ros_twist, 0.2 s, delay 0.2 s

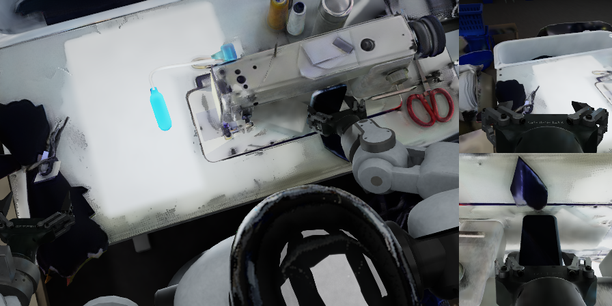R 347 -243 102, 65 1 -76, -1 100 0, 74. L 301 340 232, 77 -22 -60, -27 -96 1, 102. Camera 12 68 1359, 22 -7 -97, -28 -96 0

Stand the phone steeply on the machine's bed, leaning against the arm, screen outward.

right_twist: {linear: {x: 0.001, y: -0.004, z: -0.017}, angular: {x: 0.00, y: 0.00, z: 0.00}}
right_gripper: {position: 0.058}
left_twist: {linear: {x: 0.000, y: 0.000, z: 0.000}, angular: {x: 0.00, y: 0.00, z: 0.00}}
left_gripper: {position: 0.102}
